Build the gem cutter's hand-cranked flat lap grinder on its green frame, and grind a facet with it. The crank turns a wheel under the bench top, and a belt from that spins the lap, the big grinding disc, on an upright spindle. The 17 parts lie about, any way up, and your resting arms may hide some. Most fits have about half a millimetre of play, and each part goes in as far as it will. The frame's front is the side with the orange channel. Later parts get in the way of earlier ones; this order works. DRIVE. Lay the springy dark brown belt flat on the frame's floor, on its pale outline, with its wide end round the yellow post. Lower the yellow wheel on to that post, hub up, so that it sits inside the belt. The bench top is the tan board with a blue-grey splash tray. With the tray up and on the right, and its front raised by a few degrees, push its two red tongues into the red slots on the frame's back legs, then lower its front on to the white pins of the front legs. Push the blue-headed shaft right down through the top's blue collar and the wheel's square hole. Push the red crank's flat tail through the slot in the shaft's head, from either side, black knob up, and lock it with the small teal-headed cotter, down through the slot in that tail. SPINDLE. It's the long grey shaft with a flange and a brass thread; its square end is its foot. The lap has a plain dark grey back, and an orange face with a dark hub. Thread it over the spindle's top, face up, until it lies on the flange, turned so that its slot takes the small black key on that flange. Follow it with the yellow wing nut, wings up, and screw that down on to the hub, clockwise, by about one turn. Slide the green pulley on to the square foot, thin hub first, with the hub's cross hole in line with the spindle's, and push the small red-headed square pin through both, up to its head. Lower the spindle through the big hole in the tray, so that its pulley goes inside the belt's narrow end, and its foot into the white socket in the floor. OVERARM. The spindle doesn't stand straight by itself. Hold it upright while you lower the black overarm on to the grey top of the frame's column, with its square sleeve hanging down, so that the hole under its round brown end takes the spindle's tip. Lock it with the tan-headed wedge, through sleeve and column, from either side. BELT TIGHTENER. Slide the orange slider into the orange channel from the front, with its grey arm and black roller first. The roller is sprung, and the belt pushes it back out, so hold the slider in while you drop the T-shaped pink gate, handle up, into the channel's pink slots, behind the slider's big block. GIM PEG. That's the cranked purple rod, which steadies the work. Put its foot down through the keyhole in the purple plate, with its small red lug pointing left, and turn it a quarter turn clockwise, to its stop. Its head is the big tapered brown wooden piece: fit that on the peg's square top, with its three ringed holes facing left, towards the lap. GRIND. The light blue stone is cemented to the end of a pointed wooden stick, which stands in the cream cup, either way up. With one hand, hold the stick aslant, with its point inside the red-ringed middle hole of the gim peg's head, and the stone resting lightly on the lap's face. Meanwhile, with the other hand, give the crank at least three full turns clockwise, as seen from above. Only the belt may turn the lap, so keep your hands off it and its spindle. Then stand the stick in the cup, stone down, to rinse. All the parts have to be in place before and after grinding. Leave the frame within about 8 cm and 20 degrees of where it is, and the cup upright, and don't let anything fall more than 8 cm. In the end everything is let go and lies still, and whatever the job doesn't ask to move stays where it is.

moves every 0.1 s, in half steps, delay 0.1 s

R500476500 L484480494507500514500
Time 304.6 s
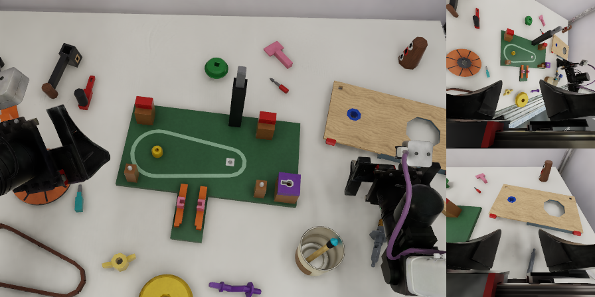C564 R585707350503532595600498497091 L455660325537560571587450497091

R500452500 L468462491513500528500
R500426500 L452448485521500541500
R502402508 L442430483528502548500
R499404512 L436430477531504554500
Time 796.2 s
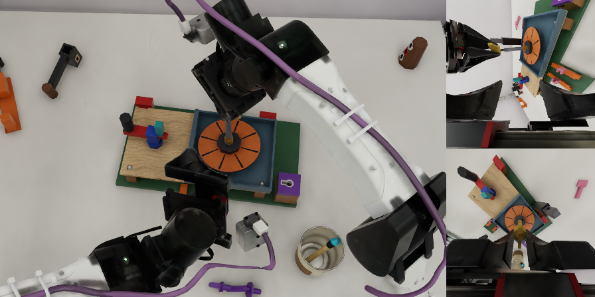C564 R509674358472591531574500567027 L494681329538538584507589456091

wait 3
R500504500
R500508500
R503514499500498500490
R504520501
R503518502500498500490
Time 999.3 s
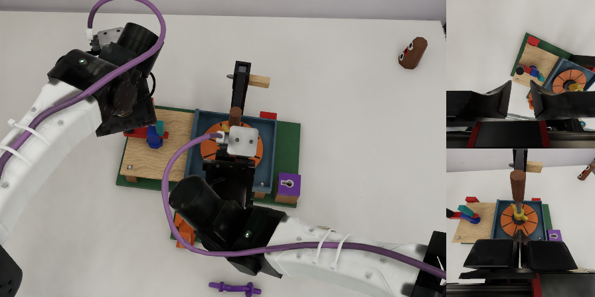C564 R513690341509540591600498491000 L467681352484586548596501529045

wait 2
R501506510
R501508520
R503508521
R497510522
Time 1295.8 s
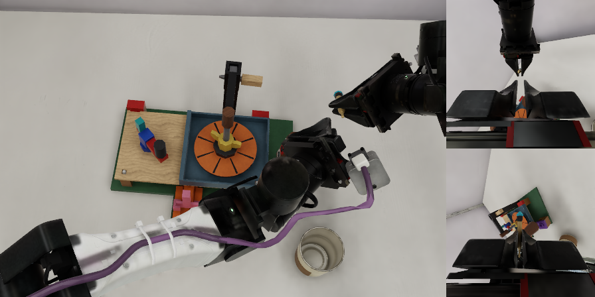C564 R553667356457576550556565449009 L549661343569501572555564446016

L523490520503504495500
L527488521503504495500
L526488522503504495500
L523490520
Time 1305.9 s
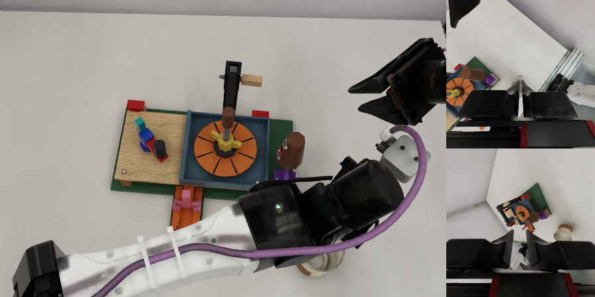C564 R558652350457576549556565448031 L557665307564561547566488426005

L474552471474488514496
L479550481482490512496
L481550485485494512496
L482542488489494509496
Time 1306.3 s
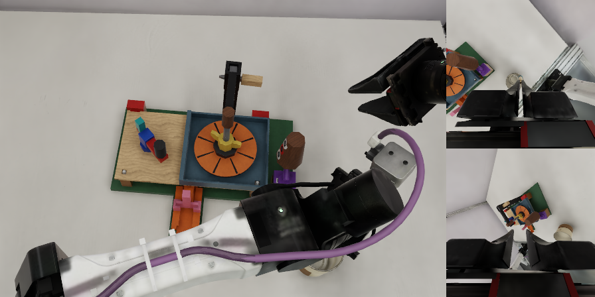C564 R558652350457576549556565448031 L555669304560567544570484430005

L483538489490496508496
L486532493491496506496
L489518495493496503496
L495504497496496499496
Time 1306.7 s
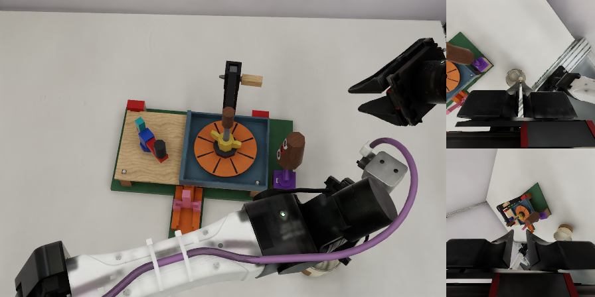C564 R558652350457576549556565448031 L553675303557571542571485431005

L497498498
L497496498
L497496498
L495496497
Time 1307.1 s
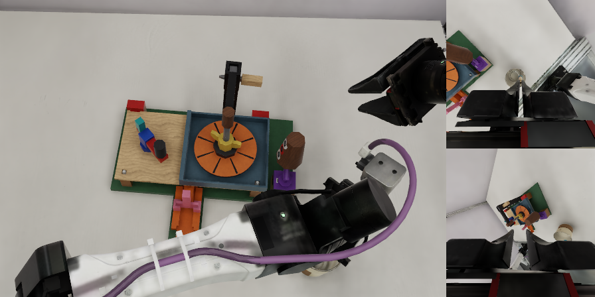C564 R558652350457576549556565448031 L553675303557571542571484431005

L495496497
L494496498
L494496498
L494496498
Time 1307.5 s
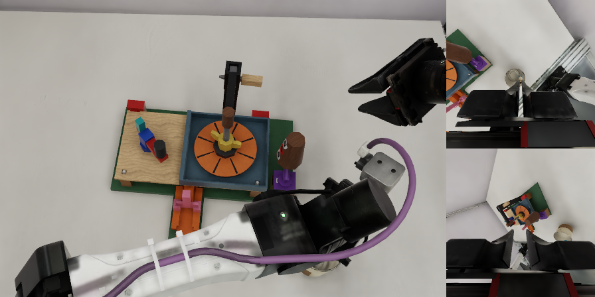C564 R558652350457576549556565448031 L553676303557571542572483432005

L494496498
L496496499
L496494499
L496496499
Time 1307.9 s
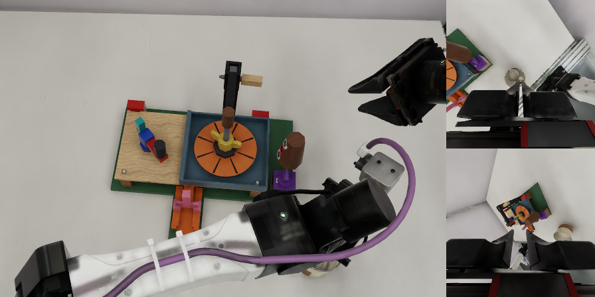C564 R558652350457576549556565448031 L553676303556571542572483432005

L497498498
hold
L498504499
L497504501
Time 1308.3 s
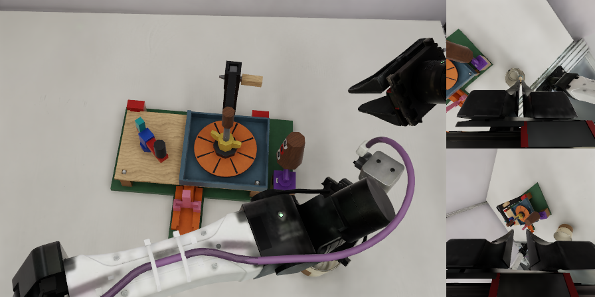C564 R558652350457576549556565448031 L553675302557571542572483432005

hold
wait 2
L499502494503502499497
L498502489504502498497
L499498490
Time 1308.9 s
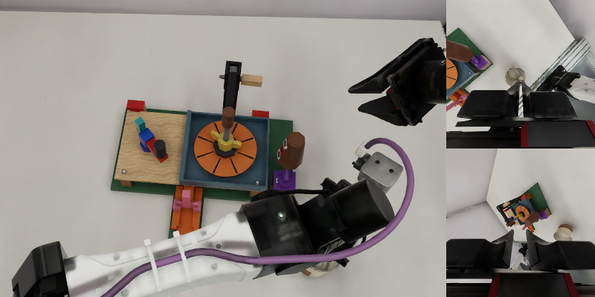C564 R558651350457576549556565448031 L552676302556572542572484433005

L506490492507502493497
L512482493511502488497
L509488494512502489497
L509490497512502489497
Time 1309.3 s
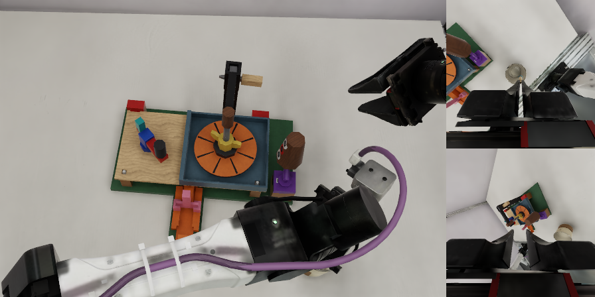C564 R558651350457576549556565448031 L550677300555572541571484432005

L513492506512500489497
L516496513511498491497
L515498517510498492497
L515500517510498492497
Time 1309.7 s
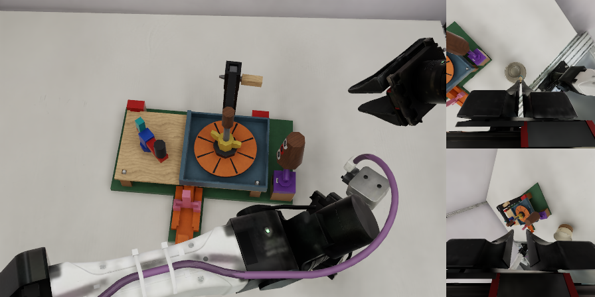C564 R558651350457576549556565449031 L549679299557571542571483431005

L513504516509500494497
L511506517509500494497
L512504518509500494497
L513502516509500494497
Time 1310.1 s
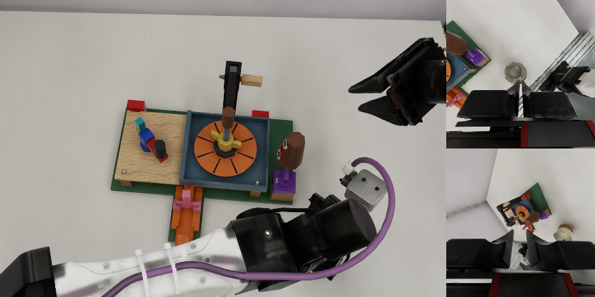C564 R558651350457576549556565449031 L549682299557571542571484431005

L514500514509500494497
L512502515509500494497
L512506515509500494497
L511506517508500496497
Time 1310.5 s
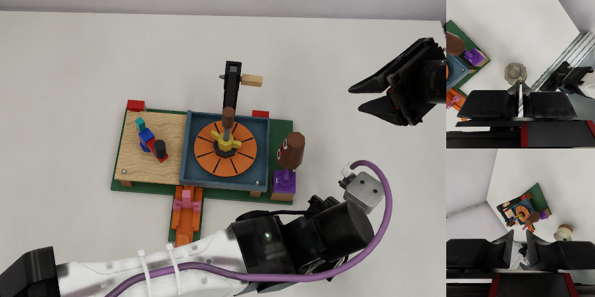C564 R558651350457576549556565449031 L549683299557570542571484431005

L512502518509500494497
L514502519507500493497
L512506518507500493497
L509508518506500494497
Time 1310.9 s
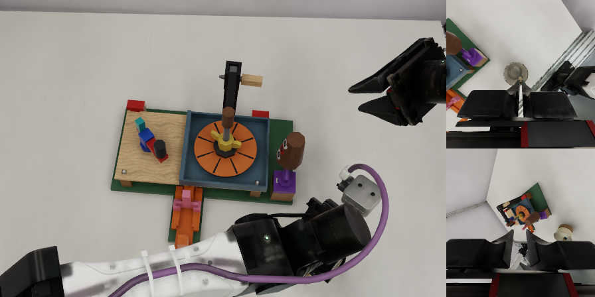C564 R558651350457576549556565449031 L549686299558570542570484431005

L511508519506500494497
L511504519507500493497
L512506518506500494497
L511510517506500494497
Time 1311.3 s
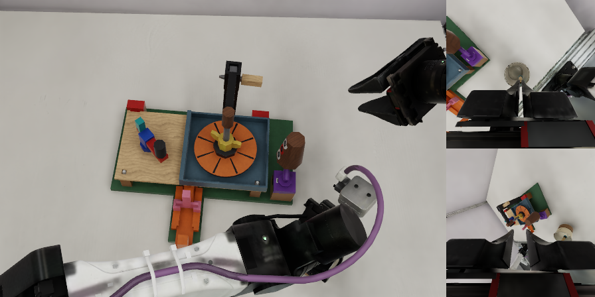C564 R558651350457576549556565449031 L549688300557570542571484431005

L512506518506500494497
L512512518506500494497
L511512519508500496497
L512512518508500496497
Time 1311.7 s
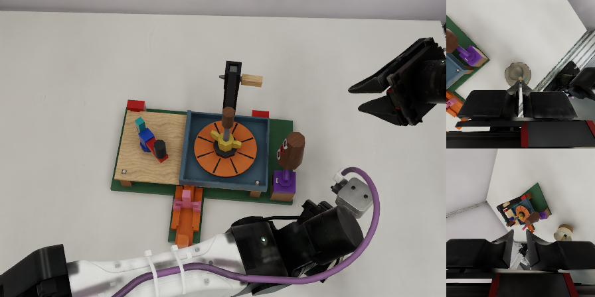C564 R558651350457576549556565449031 L549690300558570543571484431005

L512514518505500496497
L511516519505500496497
L511518519505500496497
L509522518507500497497
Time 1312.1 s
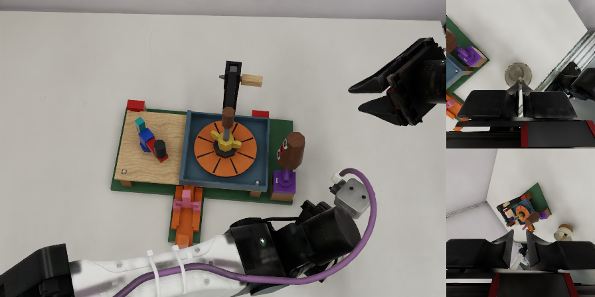C564 R558651350457576549556565449031 L549692301558569543571483431005

L511524517507502497497
L513522516507502497497
L513522516505502496497
L514524519
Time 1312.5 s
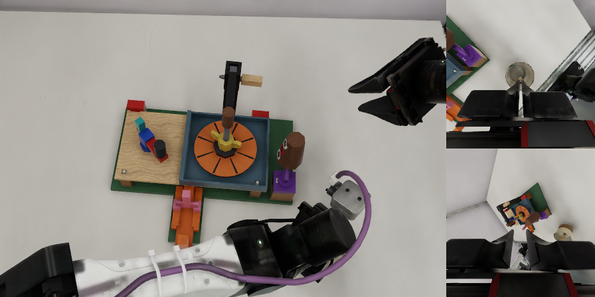C564 R558651350457576549556565449031 L549694301558569543571484431005

L512526518
L512522515
L513520513
L514518512
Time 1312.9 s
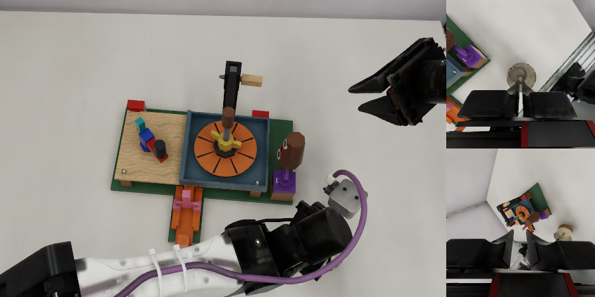C564 R558651350457576549556565449031 L548695302559568544571483431005

L512518511
L512518511
L511520509
L509520511
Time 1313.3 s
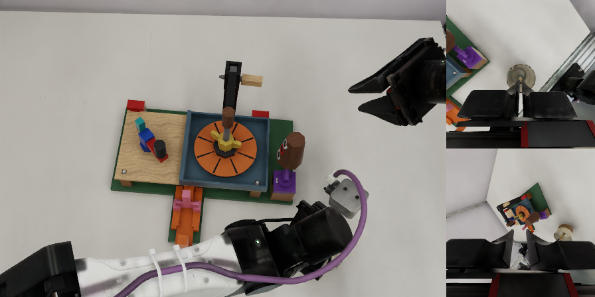C564 R558651350457576549556565449031 L549694302560567544570483431005

L507520507
L502516504
L502508501
hold
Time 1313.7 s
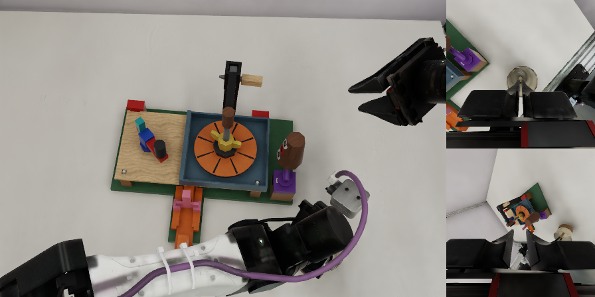C564 R558651350457576549556565449031 L550697303559567545570484430005

hold
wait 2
L498498499499498502524
L498498499499498502524
L498498499499498502521
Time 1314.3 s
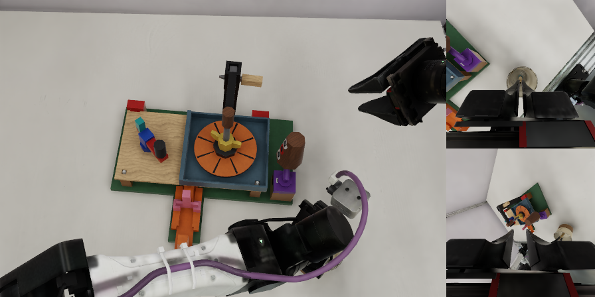C564 R558651350457576549556565449031 L550697303559567545570484430026

hold
hold
hold
hold
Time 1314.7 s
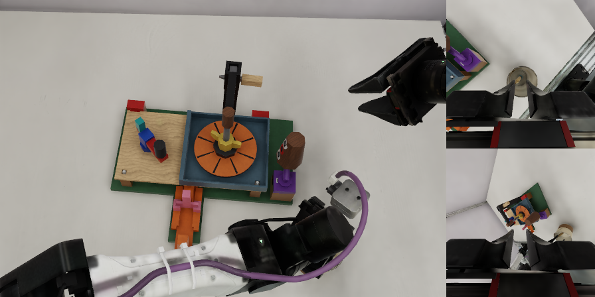C564 R558651350457576549556565449031 L550697303559567545570485430027

L501494496
L503490492501502498500
L504490493
L502490497
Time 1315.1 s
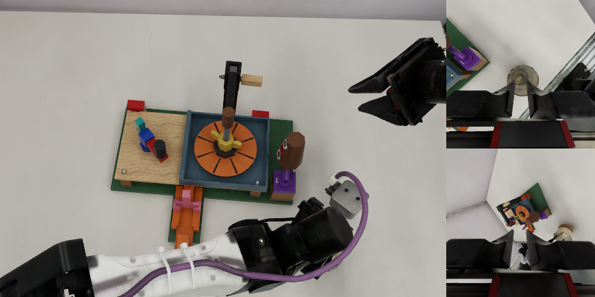C564 R558651350457576549556565449031 L549698303558568544570485430027

L503490499
L503490499
L503490499
L503490499
L503490499
L503490499
L501490498
L501490498
L503490499
L503490499
L501492498
L501492498
L501492498
L501492498
L501492498
L500494500
L502496501
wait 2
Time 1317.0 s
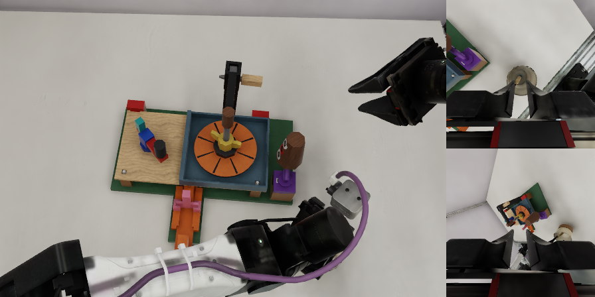C564 R558651350457576549556565449031 L550696303559567544570484430027

L497504501
L497504501
L497504501
L497504501
R508488484511492488500 L484490492
R517476468520486477500 L470474480
R526474455527480467500 L451454469
R530480448528478461500 L440438464
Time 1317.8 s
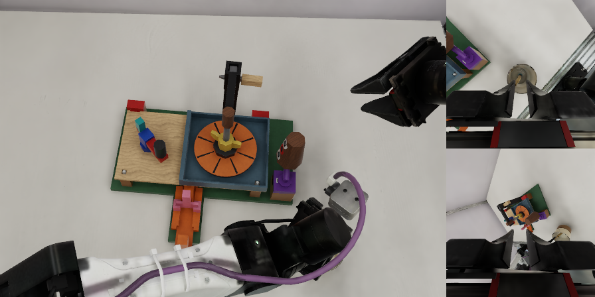C564 R559647348459573554561566456031 L548693301561566544569484430027

R526504457519482465500 L444452472
R526526469511484466500 L435464490497492508500
R526536479506486466500 L424480502497490512500
R528536480508486467500 L410488509494488516500
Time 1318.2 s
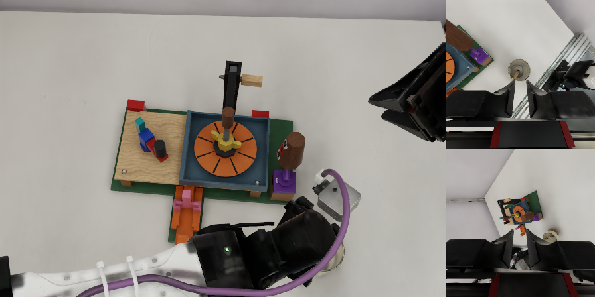C564 R562643341465572560572562469031 L541681298564562545568482429027

R523530484507488471500 L421492510496488514500
R524522482510488471500 L420484526497486512500
R524518485513488470500 L418488537497484512500
R528522483513486466500 L409492543497484515500
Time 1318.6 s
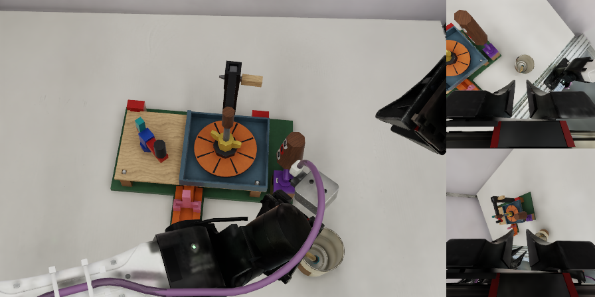C564 R565644336469572562579556476031 L533675299562562548570482431027

R524524492510488471500 L422502534497488515500
R526520493513488470500 L423498533498488513500
R526522493514488468500 L423500533498490513500
R530524491513488466500 L411500539499488516500
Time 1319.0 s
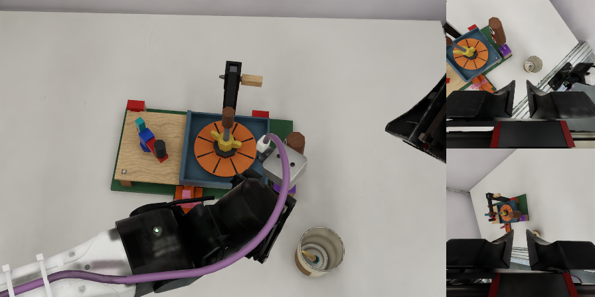C564 R568644332473571565586548484031 L524669305559561553576482437027

R525520495512490472500 L426504532497492515500
R527516496513490470500 L425502529498492513500
R528520497512490467500 L423506528497492515500
R531524494512490465500 L413506533497490515500
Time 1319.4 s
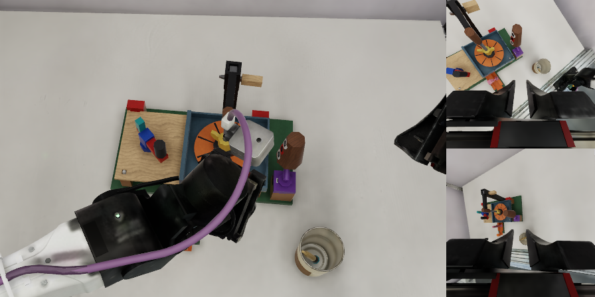C564 R571644328478569569592538491031 L514664311554560559580484443027

R527522499511492469500 L427508526496494514500
R529520500511492469500 L426506520496494514500
R530520498511492466500 L426508518496494514500
R533524498510492463500 L415508523494492516500
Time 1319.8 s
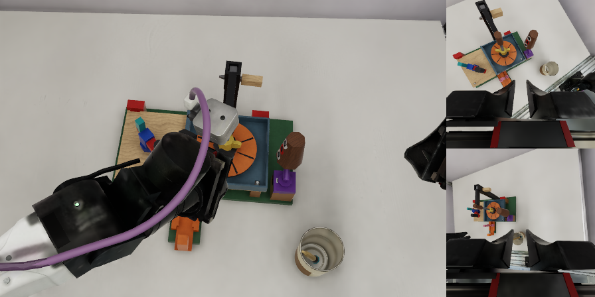C564 R575644324484567573597526498031 L502660317549559564585485449027

R529520500508494469500 L428510517496494514500
R529520500509494468500 L426508513496494514500
R529520500511492466500 L424510509494494513500
R533524498510492463500 L411508515494490513500
